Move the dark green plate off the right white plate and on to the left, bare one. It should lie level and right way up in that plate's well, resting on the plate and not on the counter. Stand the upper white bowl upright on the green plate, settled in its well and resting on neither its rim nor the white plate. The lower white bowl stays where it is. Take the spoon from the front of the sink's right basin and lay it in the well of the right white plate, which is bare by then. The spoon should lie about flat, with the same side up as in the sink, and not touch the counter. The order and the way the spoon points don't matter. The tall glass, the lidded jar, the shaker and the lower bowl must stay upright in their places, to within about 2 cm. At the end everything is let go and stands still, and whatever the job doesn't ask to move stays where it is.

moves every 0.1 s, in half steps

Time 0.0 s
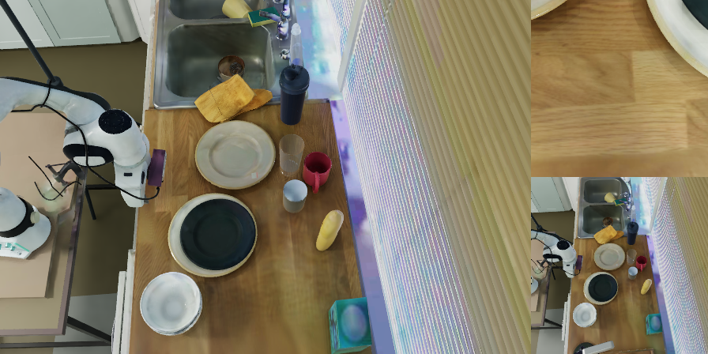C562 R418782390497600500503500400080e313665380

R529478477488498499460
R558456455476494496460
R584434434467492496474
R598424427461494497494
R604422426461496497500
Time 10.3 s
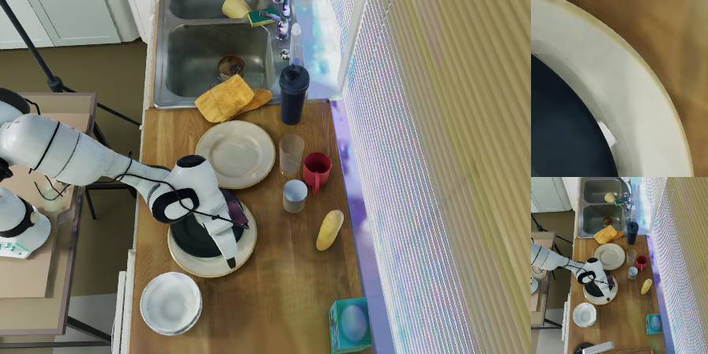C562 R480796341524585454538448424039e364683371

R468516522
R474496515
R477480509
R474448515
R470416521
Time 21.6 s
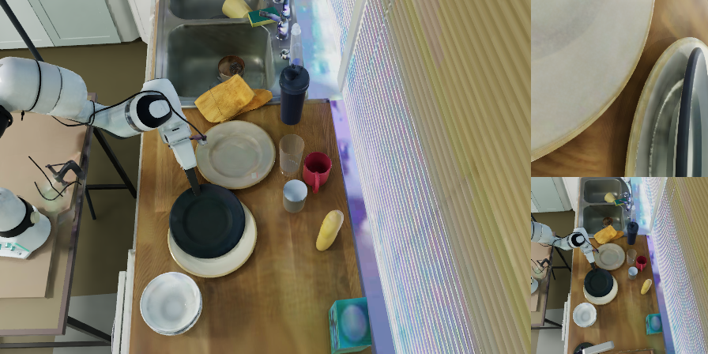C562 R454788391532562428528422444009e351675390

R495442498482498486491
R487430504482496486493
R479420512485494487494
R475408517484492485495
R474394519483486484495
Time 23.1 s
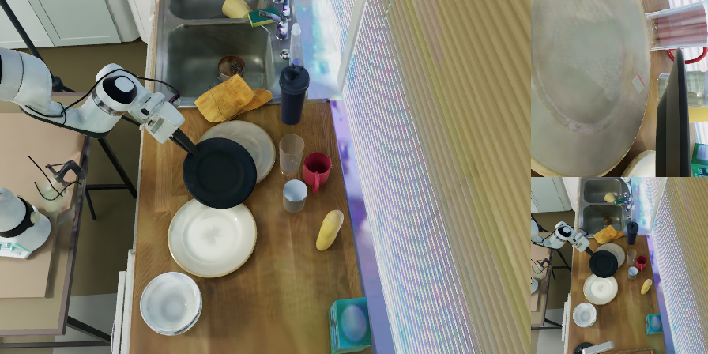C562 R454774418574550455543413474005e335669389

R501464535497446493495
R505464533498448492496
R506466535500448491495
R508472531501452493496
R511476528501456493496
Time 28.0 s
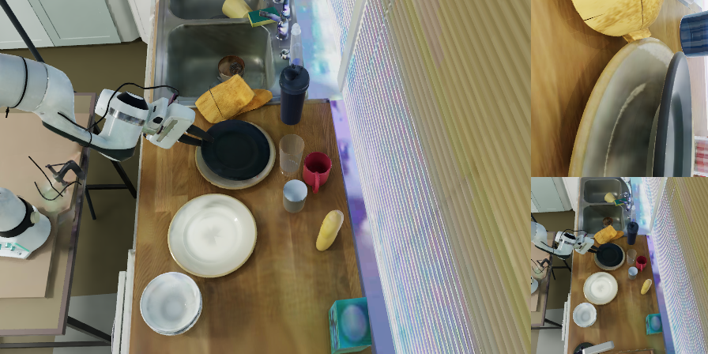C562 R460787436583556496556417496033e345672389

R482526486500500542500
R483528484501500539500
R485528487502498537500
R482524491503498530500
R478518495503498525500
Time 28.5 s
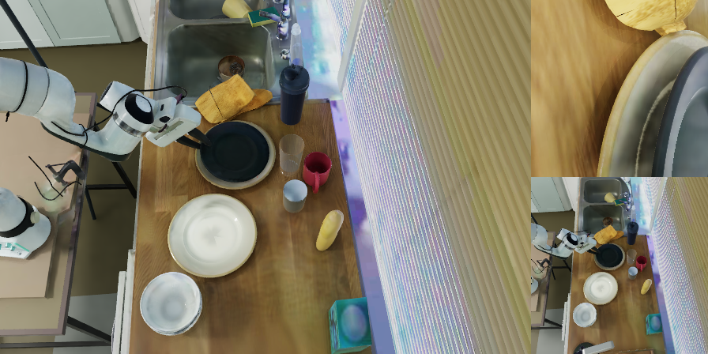C562 R457790435570571495571430496033e346673388

R471510496503498521500
R464502495503498521500
R460490490501498521500
R458476487502498523500
R459448475502500523500
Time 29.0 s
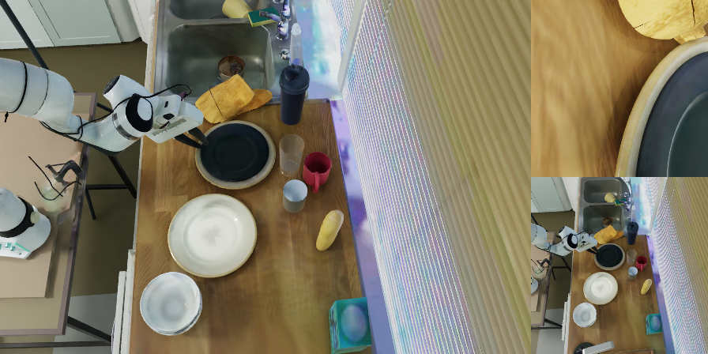C562 R455791436562578495578438495033e346672388

R461446470502500519500
R459430460502502519500
R460444462503504516500
R456440441501506520500
R451434421502508523500
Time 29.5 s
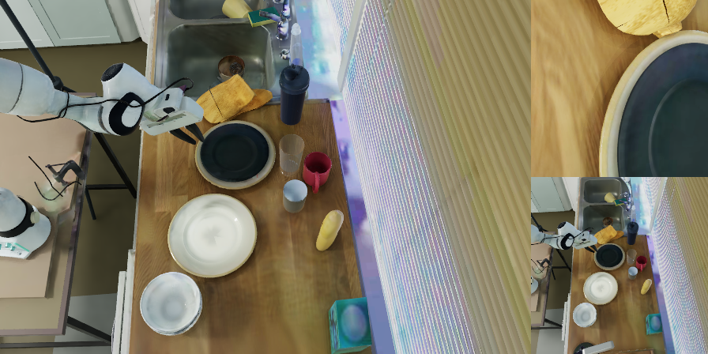C562 R452779432550586495586450491033e334668386

R451446402501510521500
R451456393502510514500
R452470385502510508500
R455486411503506505500
R458492412503506505500
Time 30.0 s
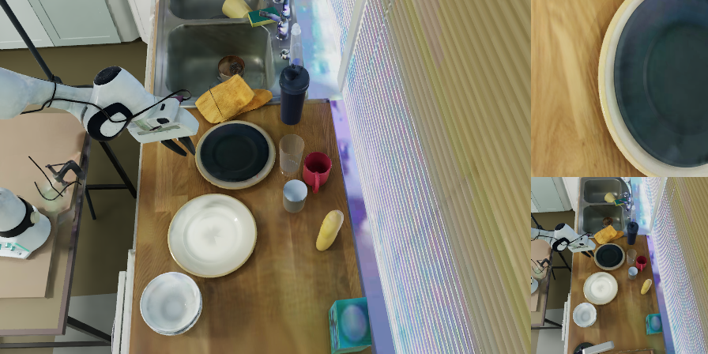C562 R447772416543590492589456486033e323666382

R457494410505506506500
R459492400505508506500
R462490416504506505500
R461488414504506505500
R458488412504506505500
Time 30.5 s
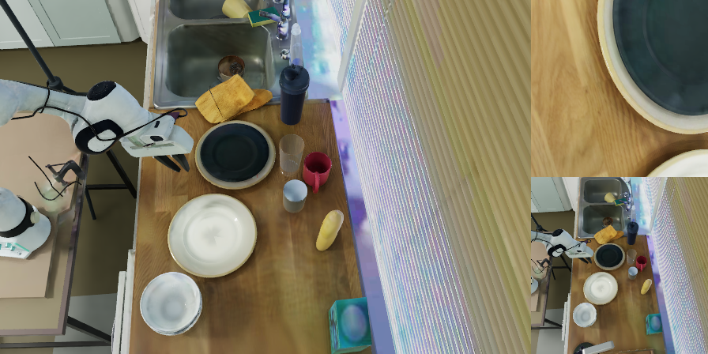C562 R445772403541591491589458482033e318665379

R457488401505508506500
R463490418504506505500
R462490416504506505500
R460490415506506504500
R457490405507508506500
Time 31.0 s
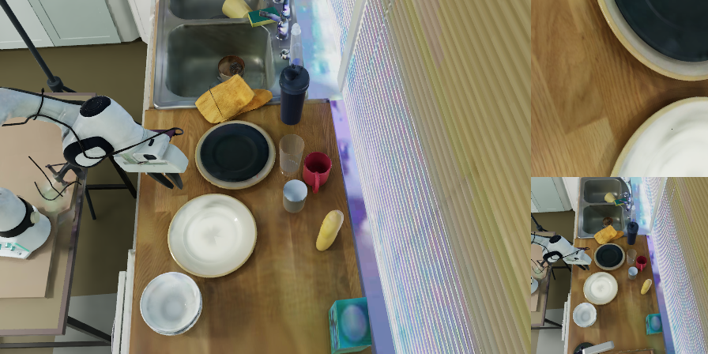C562 R441770387537592489589462476033e313665376

R460490421506506504500
R461488419506506504500
R459490420506506504500
R457490410506506504500
R463492427508504503500
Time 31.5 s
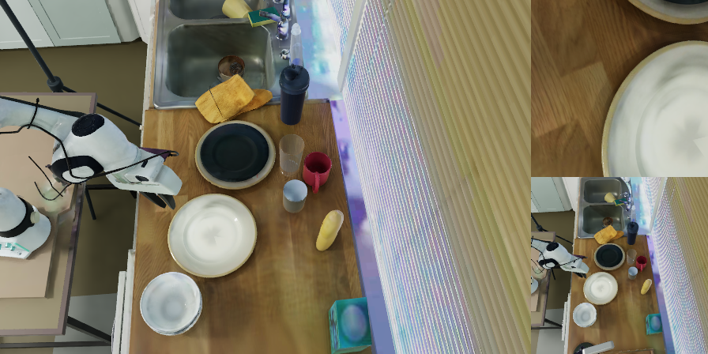C562 R438769371533593487589464471033e309666374

R462490425508504503500
R459490424508506503500
R459490413508506503500
R463490431508504503500
R464490429508504503500
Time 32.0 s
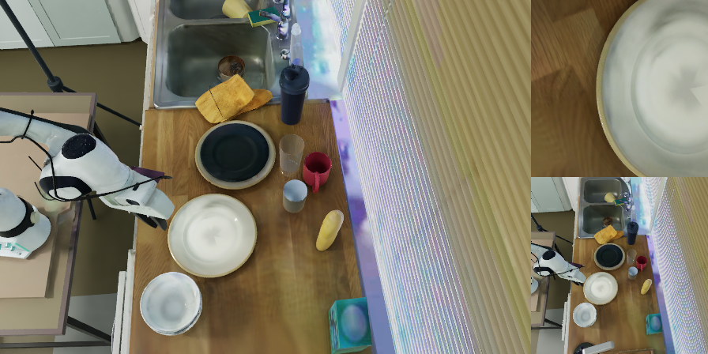C562 R434768356530594486588467467033e306666372

R466488428508506503500
R465488417508506503500
R471486434507504501500
R473488429507504501500
R474492426508506503500
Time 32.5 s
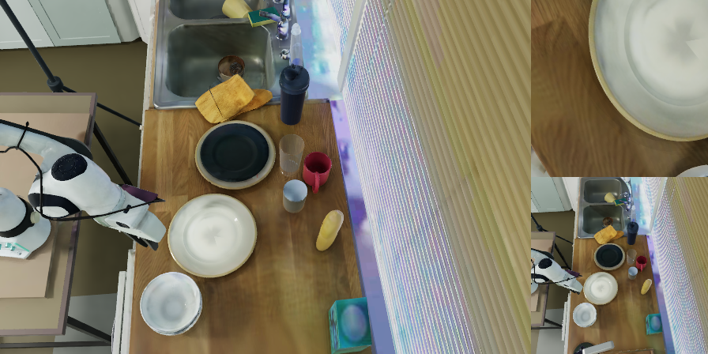C562 R430767342527595485587469462033e304666371

R472494418508506503500
R480494439507504501500
R484502443507502501500
R488510452507500501500
R490516452507498501500
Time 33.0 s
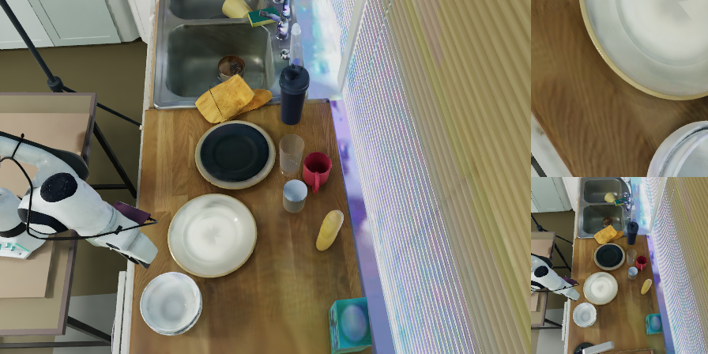C562 R427766331525596485586471459033e303666370

R494514461506498499500
R498516463
R502516468
R505518469
R505518469
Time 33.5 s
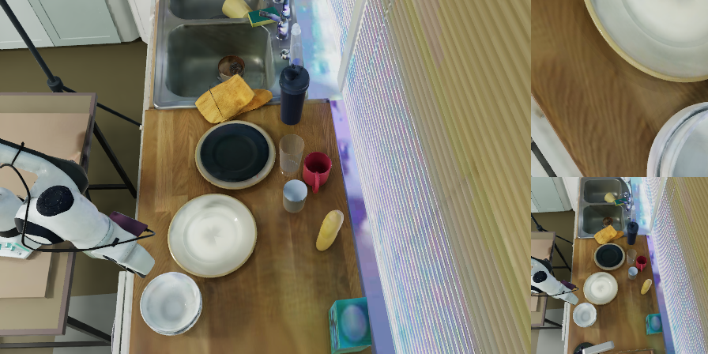C562 R425768325524596486587472459033e305666369

R506516471
R506516471
R507514472
R507514472
R506512480
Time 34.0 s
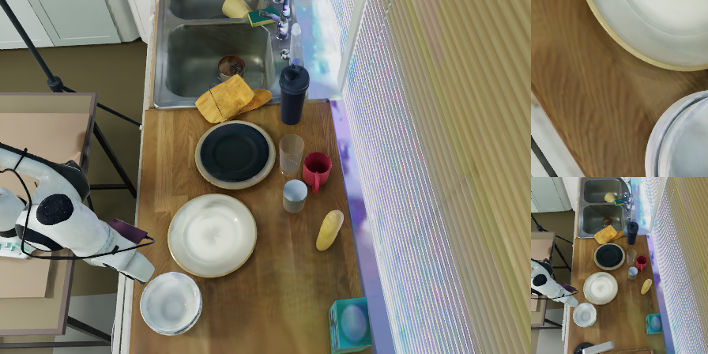C562 R425770322524596486587473459033e307666368

R506508484
R507506488
R506506490
R506506490
R506506490
R506506490
R506506490
R504506489
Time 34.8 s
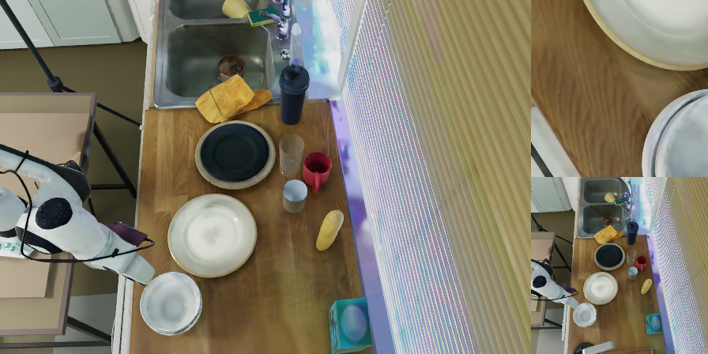C562 R426770321525596488587472459033e308666368

R502504490
R500502496
hold
hold
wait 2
R504514500
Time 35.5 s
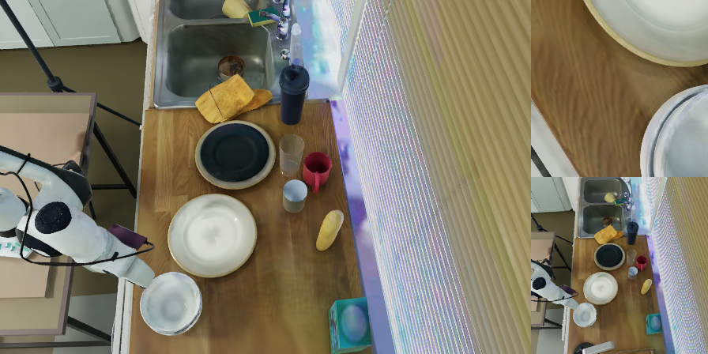C562 R426771320526596488587472459033e309666368

R510532498
R512544497
R510550498
R507542501
R506534504
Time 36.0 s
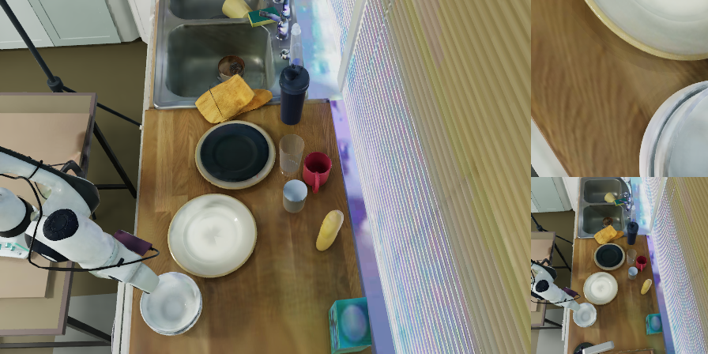C562 R428777318525596487587472459033e315666368

R506528508
R506524508
R504516509
R502518510
R502518510
